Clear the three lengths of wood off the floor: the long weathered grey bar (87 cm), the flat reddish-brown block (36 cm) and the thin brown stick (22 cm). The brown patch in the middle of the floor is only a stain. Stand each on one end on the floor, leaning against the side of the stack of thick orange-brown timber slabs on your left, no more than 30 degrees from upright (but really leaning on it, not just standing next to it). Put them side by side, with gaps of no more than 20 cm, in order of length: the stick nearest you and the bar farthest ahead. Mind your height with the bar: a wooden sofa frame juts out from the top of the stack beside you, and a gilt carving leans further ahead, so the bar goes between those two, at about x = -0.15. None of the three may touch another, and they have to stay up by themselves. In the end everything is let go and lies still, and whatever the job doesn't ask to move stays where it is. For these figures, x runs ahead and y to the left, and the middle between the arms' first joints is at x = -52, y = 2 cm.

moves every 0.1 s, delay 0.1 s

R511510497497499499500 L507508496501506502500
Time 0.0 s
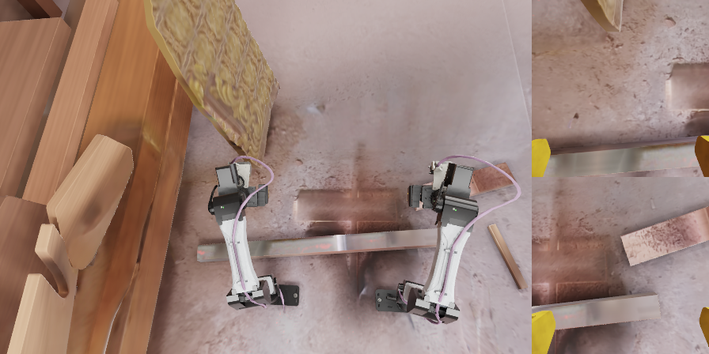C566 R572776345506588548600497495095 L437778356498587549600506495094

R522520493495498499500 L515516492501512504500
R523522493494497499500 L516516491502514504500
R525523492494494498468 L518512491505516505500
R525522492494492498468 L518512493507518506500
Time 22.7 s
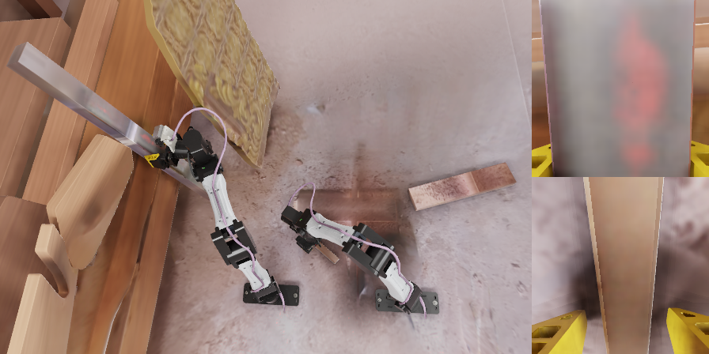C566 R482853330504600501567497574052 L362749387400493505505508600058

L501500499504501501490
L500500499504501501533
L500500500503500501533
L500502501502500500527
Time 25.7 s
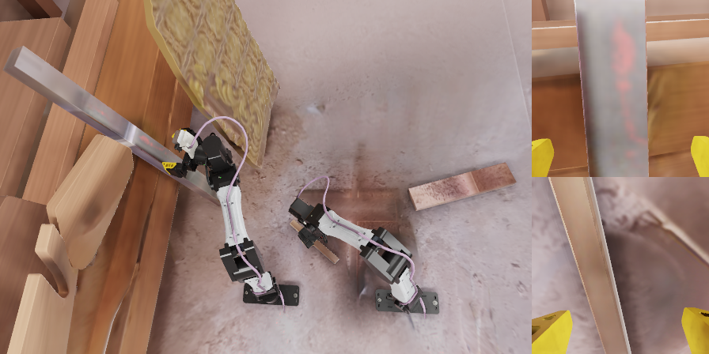C566 R490842336498600506581498558092 L382751383403502523523503597090

R536493515498518499500 L525538491498509484473
R536493515498517500500 L527538489498508484473
R540493515497517500500 L528536486499508484485
R541493516497517500500 L530533484499508484500
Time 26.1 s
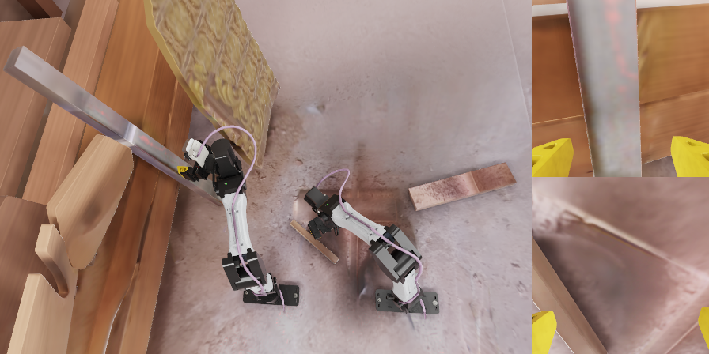C566 R501840342499600506591498541093 L390763381407517532533504594063

R540494515497517500500 L529533483499507484500
R539495513497517501500 L529533483499506484500
R539495512497517501500 L531534483499506484500
R540494512498517501500 L531534482498506483500
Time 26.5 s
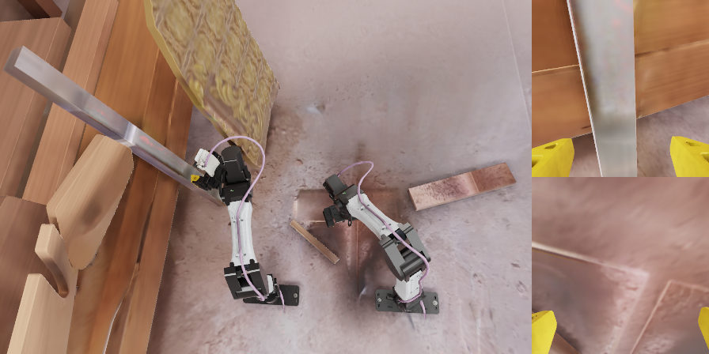C566 R515838349501600505597498523093 L399773377413532538541501591063

R538494512498516502500 L531532482498506484500
R538495511498517502500 L531530481498505483500
R538495511498517502500 L532531481497505483500
R534495510498516502500 L530528482497504484500
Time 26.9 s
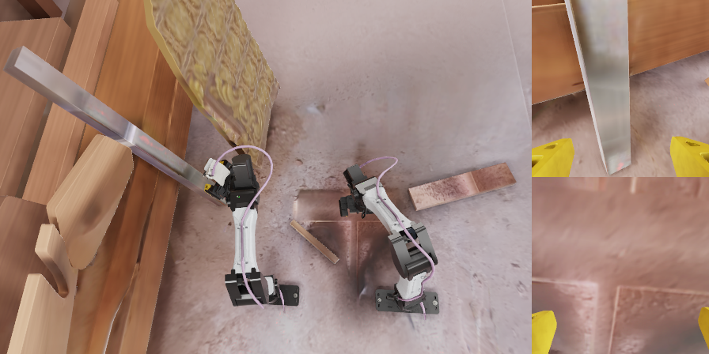C566 R527837354501600504600499507093 L407782373421545542547498589063

R535494511498516502500 L531529481496504484500
R535493513499517503500 L532530480495504483500
R532492514500516503500 L530527481495504485500
R533493515500517503500 L531527481495504484500
